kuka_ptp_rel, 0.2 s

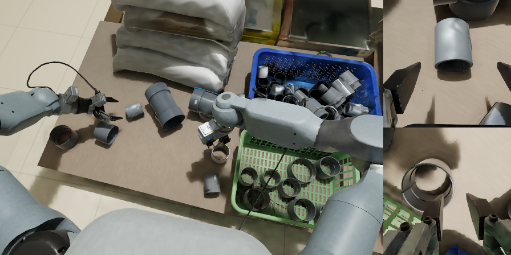R joints 24 65 -84 94 8 -27 -62, 422 -54 104, 0 0 -100, 77 64 0, 28. L joints 152 27 -61 -65 -76 -25 42, 493 387 89, 36 -61 -70, -86 -50 0, 84. Camera 107 -6 1026, 36 7 -93, 18 -98 0

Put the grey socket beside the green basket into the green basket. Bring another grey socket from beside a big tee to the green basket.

R: GRIP(27.9)
L: PTP_REL {A1 1.05, A2 0.41, A3 -0.28, A4 0.58, A5 -0.31, A6 -0.52, A7 -0.11}
L: GRIP(84.7)
